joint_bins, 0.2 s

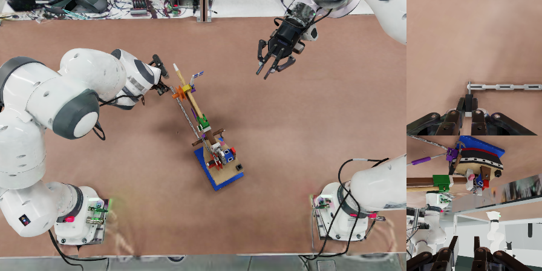R joints 0 13 19 -104 48 76 49, 371 -178 374, -73 56 -40, -60 -80 -2, 22. L joints -50 34 18 -118 -78 159 99, 533 203 19, 19 -38 -91, -89 -45 0, 10. Camera -85 18 1042, 34 0 -94, -1 -100 -1

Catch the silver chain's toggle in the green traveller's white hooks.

128 128 128 128 128 128 128 64 122 111 130 116 144 130 112 0
